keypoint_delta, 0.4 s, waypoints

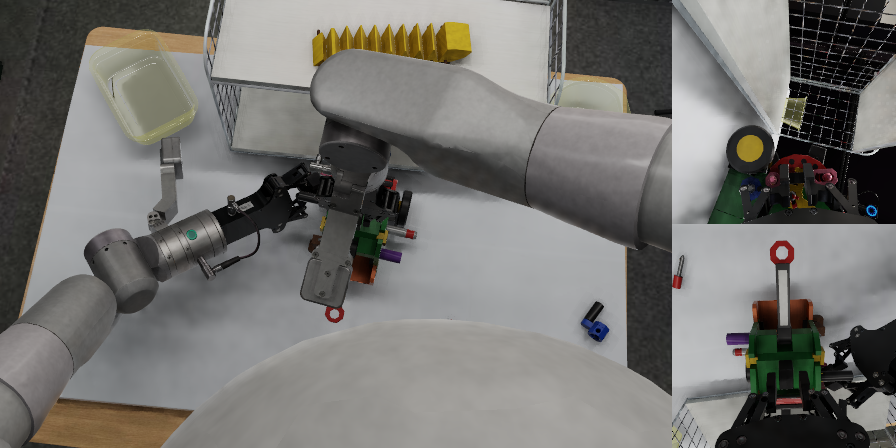R 23 874 307, 0 100 0, -98 0 22, 21. L -30 946 367, 84 22 49, 7 -95 30, 13. Camera 1021, 0 95 32, 100 0 0

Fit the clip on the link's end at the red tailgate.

R596495457471502484493498510 L500500500499513496501487504
